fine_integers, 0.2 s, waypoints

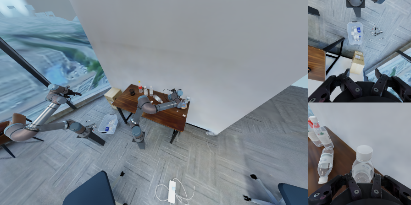R 605 -870 121, 61 24 -75, 44 -89 8, 60. L 370 469 261, 48 0 -88, -2 100 -1, 87. Camera -422 -669 1125, 65 5 -76, 7 -100 0
60494,-87014,12092,-27788,-6873,-10609,6025,37012,46948,26146,-253,26384,-95,8722

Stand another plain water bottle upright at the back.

61161,-87562,12212,-27126,-5644,-11780,1978,37013,46947,26147,-253,26384,-95,8736
